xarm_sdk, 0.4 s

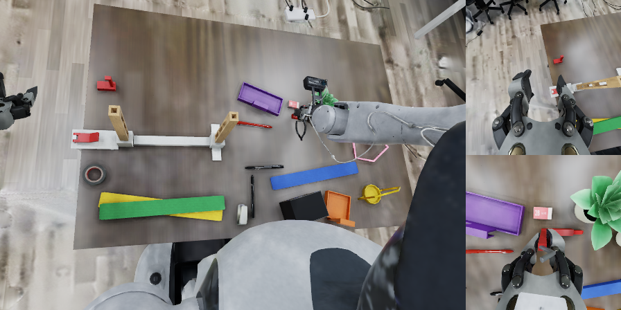R 512 -287 51, 49 -5 -87, -11 -99 0, 11. L 434 490 270, 82 -16 -56, -19 -98 0, 47. Camera 141 208 875, 24 -26 -94, -6 -96 26
right.set_servo_cartesian([511.7, -286.7, 51.1, -179.9, -29.8, -6.3])
right.set_gripper_position(80)
left.set_servo_cartesian([433.7, 490.4, 270.5, 179.8, -56.1, -10.6])
left.set_gripper_position(329)

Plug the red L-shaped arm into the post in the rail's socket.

right.set_servo_cartesian([510.9, -286.6, 89.9, -179.9, -29.7, -6.2])
right.set_gripper_position(0)
left.set_servo_cartesian([433.7, 490.4, 270.5, 179.8, -56.1, -10.5])
left.set_gripper_position(331)
